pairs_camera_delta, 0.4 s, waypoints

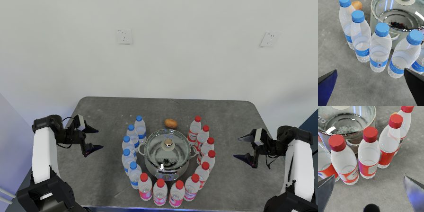R 348 183 715, -66 18 73, 50 -62 60, 88. L -275 149 738, 67 21 71, 46 64 -62, 88. Camera 890, 1 -70 -71

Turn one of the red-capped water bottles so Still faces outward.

R: position x=-3 y=+1 z=-1 rotation rx=-0.9 ry=-1.0 rz=+0.6 | L: position x=+2 y=+1 z=-1 rotation rx=-0.6 ry=+0.7 rz=-0.2
